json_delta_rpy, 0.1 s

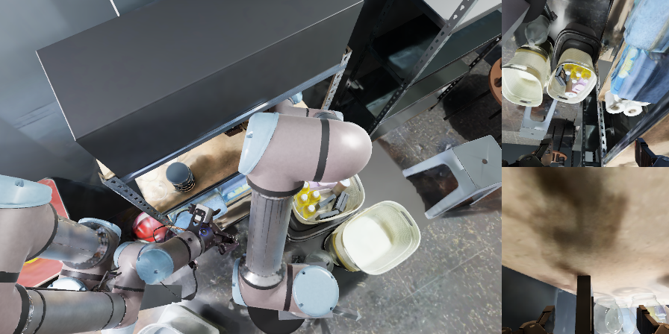R 584 -46 62, 0 86 -52, -100 1 1, 87. L 209 -87 92, 47 -56 -69, 77 64 0, 88. Camera 14 -145 1057, 36 -2 -93, -5 -100 0

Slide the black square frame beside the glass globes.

{"right": {"position": {"x": -1.0, "y": -1.0, "z": 0.2}, "grip": 1.00}}
